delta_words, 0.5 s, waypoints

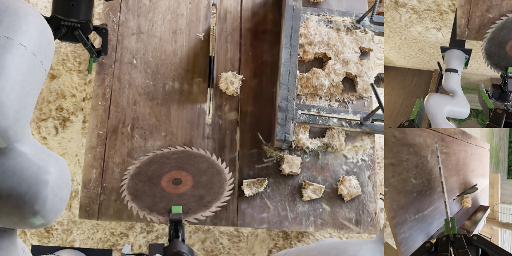R -35 1052 103, -3 59 81, -1 -81 59, 4. L -254 852 368, -23 71 -67, 96 27 -4, 87. Camera 1215, 0 96 28, 100 0 0

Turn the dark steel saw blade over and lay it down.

R right 15 down 96 near 32 tipaway 22 cw 10 tipright 2 close 4 L right 0 tipaway 0 open 1
